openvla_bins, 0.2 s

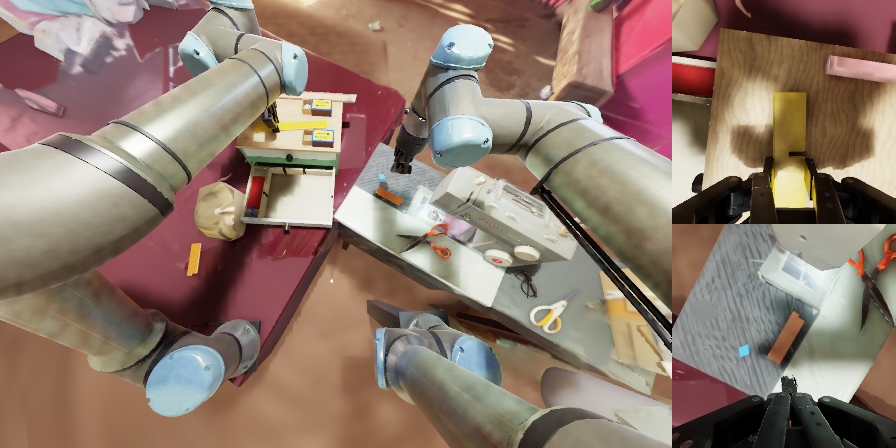R 181 -167 573, -2 30 95, -5 95 -30, 0. L -207 -340 645, -2 30 95, -9 -95 30, 32. Camera 680, 2 -30 -95

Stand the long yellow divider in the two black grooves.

128 128 128 128 128 128 0 128 129 129 128 128 128 1
